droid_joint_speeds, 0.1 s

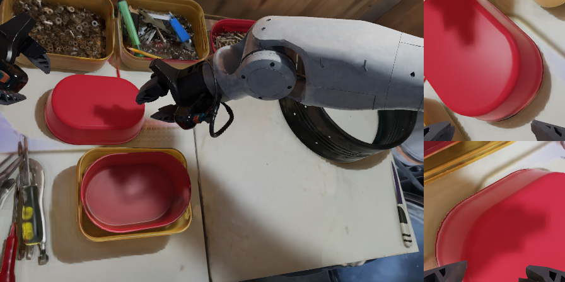R joints -148 72 128 -101 34 -14 24, 408 28 132, 4 45 -89, 45 79 42, 37. L joints 137 39 -111 -93 -25 -35 -37, 430 222 149, 8 -49 -87, -67 61 -41, 48. Camera 152 203 720, 28 -42 -86, -12 -91 41

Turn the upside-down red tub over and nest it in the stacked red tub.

[-0.38, -0.51, 0.20, 0.14, 1.01, 0.50, 0.12, 0.50, 0.20, 0.30, -0.01, 0.15, -1.08, 0.94, -0.35, 0.41]
